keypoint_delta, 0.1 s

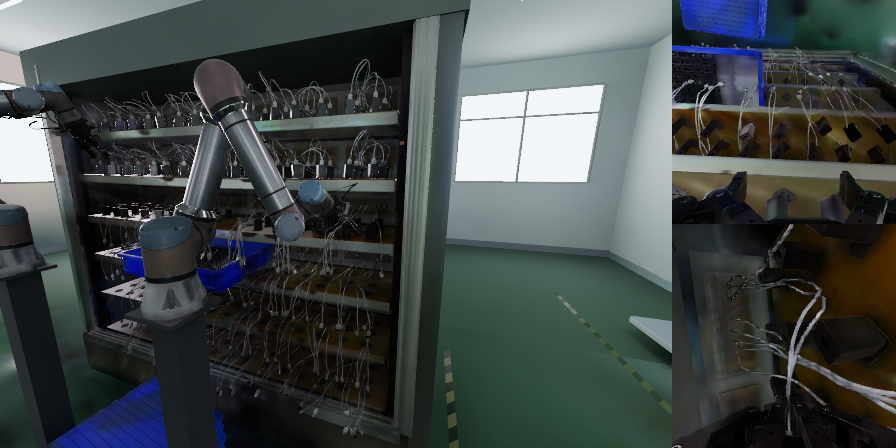R -6 173 1076, 22 38 90, -21 92 -33, 4. L -1113 -69 1293, 18 87 45, -94 2 34, 87. Camera 295, 0 19 98, 100 0 0

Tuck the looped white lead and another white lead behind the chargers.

R504500503494507500496498503
